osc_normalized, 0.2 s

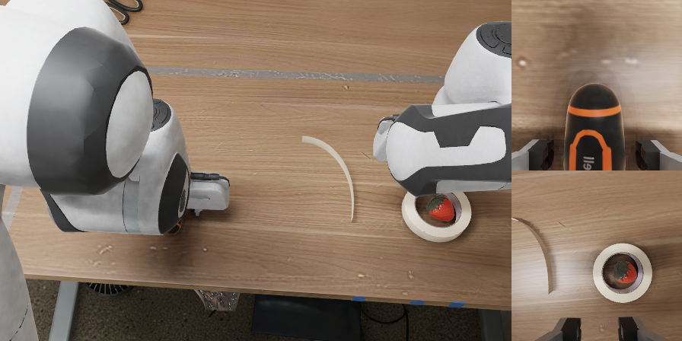R 411 -232 172, 0 -1 -100, -9 -100 1, 27. L 401 185 20, 0 0 -100, 0 100 0, 61. Camera -7 19 869, 50 2 -86, 5 -100 0

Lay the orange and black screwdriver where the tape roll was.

[0.000, 0.000, 0.000, 0.000, 0.000, 0.000, 0.31, 0.001, 0.000, 0.018, -0.001, -0.003, 0.000, -0.54]
